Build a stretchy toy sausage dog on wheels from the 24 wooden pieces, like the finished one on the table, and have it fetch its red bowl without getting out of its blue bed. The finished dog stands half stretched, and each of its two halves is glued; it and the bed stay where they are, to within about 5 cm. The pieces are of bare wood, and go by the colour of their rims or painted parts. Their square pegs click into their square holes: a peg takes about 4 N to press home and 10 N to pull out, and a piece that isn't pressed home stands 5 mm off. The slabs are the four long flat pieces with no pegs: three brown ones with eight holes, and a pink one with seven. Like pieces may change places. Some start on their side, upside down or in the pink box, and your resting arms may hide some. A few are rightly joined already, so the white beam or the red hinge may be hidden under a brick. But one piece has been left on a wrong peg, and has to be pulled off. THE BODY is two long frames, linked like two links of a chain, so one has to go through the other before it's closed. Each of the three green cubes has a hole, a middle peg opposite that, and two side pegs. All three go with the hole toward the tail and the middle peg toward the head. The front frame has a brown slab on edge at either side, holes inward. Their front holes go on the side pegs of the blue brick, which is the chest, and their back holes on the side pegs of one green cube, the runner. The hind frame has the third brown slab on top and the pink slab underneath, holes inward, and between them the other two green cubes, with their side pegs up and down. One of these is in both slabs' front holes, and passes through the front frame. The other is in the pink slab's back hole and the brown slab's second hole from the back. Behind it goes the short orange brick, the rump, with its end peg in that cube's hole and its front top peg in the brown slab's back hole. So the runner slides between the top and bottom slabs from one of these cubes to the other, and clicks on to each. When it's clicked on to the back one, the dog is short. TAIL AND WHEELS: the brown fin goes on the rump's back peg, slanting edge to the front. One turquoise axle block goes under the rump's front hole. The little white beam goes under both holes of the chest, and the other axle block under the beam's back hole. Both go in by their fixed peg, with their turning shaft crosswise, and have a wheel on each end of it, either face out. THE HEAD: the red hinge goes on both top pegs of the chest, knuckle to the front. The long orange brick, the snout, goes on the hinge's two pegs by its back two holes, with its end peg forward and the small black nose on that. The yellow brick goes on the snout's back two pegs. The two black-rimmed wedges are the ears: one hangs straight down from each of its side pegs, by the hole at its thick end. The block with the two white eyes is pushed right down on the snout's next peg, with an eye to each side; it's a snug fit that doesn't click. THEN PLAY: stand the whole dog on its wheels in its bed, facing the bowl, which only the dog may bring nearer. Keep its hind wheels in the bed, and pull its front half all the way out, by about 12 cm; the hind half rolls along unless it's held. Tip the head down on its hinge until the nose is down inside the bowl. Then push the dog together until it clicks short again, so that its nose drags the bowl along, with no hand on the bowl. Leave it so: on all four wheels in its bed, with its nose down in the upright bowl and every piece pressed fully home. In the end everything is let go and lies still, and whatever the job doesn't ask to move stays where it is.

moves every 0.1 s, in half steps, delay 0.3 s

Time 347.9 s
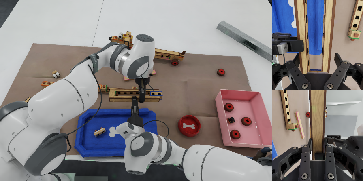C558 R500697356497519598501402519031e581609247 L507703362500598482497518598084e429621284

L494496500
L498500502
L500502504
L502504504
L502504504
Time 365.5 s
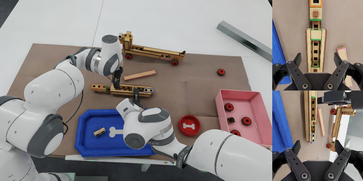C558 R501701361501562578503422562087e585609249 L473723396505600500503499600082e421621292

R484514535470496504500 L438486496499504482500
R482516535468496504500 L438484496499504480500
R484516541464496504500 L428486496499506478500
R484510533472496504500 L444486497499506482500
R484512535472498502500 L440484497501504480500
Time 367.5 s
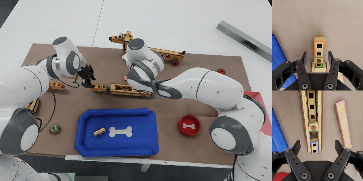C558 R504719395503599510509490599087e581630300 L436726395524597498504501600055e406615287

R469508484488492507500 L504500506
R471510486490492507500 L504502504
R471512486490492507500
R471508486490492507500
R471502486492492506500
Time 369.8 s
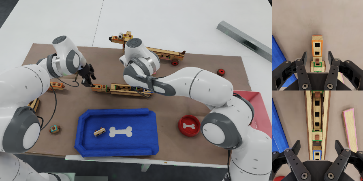C558 R499726394500600499506501600087e577637306 L437726397526596498506501600055e407616289

R502552500 L508566508
R502534500 L504548508
R504528500506500496500 L502540508
R504522500506500496500 L500532506
R504522500506500496500 L500530506
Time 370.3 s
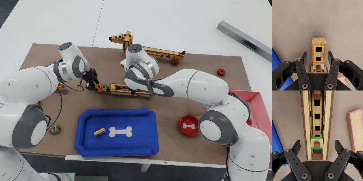C558 R499736394498600498506503600087e577640308 L440736396526596497505502600055e410618292

R504524500506500496500 L500532506
R504524502508500496500 L500528504
R504526502508500496500 L498524504
R504526502508500496500 L496518504
R504520502508502496500 L496516506
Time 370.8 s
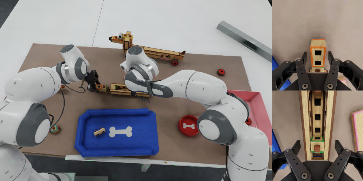C558 R499739393498600497506503600087e577641309 L441739396526596497505502600055e411619294

R504512504508502494500 L496514506
R506508504508502494500 L496514504
R504504504508502494500 L498510502
R504504504508502494493 L500506500502502500492
R506504504508502494493 L502500500502502500492
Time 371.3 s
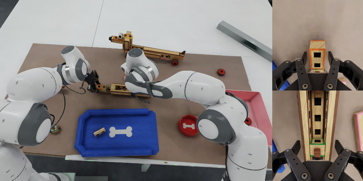C558 R498742393497600497506503600087e577641309 L441741396526596497505501600055e411619295

R506504504506502496493 L502498500500500500492
R504502502
R504500500
R504498500
R504498500
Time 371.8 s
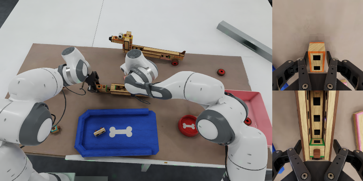C558 R498743394499600499507501600079e576641309 L441742397526597498506500600048e412620295

R504498498
R504496498
R502496498
R502496498500500500460 L500496500500500500460
R502496498500500500460 L500496500500500500460
R502496498500500500460 L500496500500500500460
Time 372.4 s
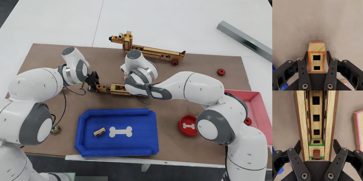C558 R499743394499600500507500600079e576641309 L441742397526597498506500600048e412620295

R502496498500500500460 L500498500500500500468
R502496500500500500460 L500498500500500500468
R502496500500500500460 L500498500500500500468
R502496500
R502496500
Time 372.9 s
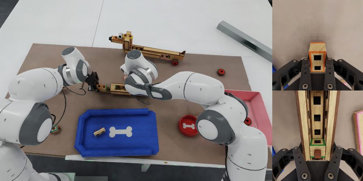C558 R499743394500600500507500600064e576641309 L441742397526597498506500600032e412620295

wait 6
R488498501500502498490 L500502500
R476496503500504494490 L500506500
R474496503500506494490 L500506500
R472496506500504494490 L502506500
R474500507 L502506500
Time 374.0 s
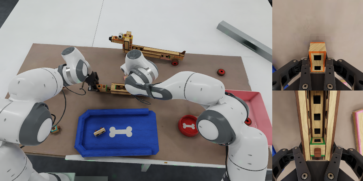C558 R499743394500600500507500600064e576641309 L441742397526597498506500600032e412620295

R476506507500498498490 L502506500
R476508507 L502506500
R476508507500494500490 L504506500
R476508507500492500490 L504506500
R476508507500492500490 L504506500
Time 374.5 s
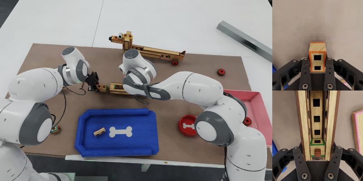C558 R498741393502600501509499600064e575641308 L441742397526597498506500600032e412620295

R474508507498490500490 L504506500
R474508507498490500490 L506506500
R474508507498492500490 L506506500
R474510507 L506506500
R477510509498498500490 L504506502
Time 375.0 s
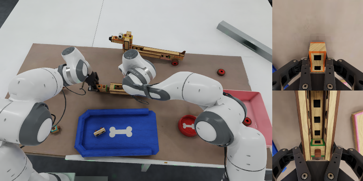C558 R498741393502600501508499600064e574641308 L441742397526597498506500600032e412620295

R478512509498500500490 L504506502
R478512509498502500490 L502506502
R479512511498506500490 L502506502
R479510511498506500490 L504506502
R479506511500508500490 L504506502
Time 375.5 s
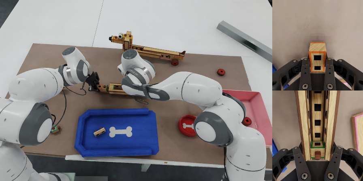C558 R496741393502600501507499600064e574641308 L442742397526597498506500600032e412620295

R477504511500504502490 L504506502
R477502511 L504504500
R471502510500498504490 L510506499
R463502510500494504490 L516506499
R457502511500498508490 L522506499
